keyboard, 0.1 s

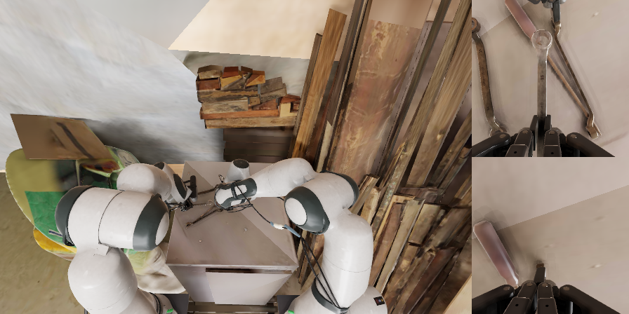R -38 1072 525, -23 97 -11, 43 0 -90, 1. L -204 1037 518, 25 97 4, 13 0 -99, 11. Camera 1107, 2 78 63, 100 -3 0

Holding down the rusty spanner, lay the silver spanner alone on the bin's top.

R> x1 L> x11
